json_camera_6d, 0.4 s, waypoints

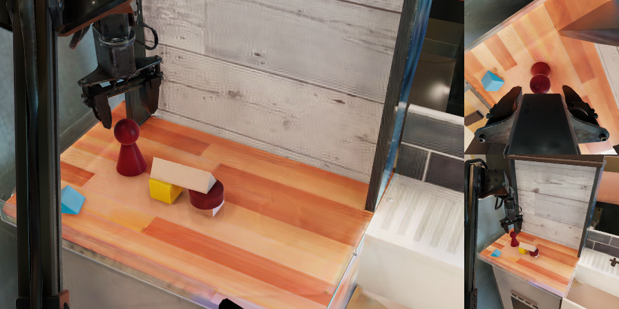R -126 -54 769, 0 78 63, 84 -34 42, 51. Camera 530, 0 -78 -63
{"arm": {"position": [-0.126, -0.054, 0.769], "rotation": [-0.546, -0.529, 0.650, 0.838, -0.343, 0.425], "gripper": 0.051}}

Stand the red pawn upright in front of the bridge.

{"arm": {"position": [-0.127, -0.025, 0.789], "rotation": [-0.546, -0.537, 0.644, 0.838, -0.340, 0.427], "gripper": 0.052}}
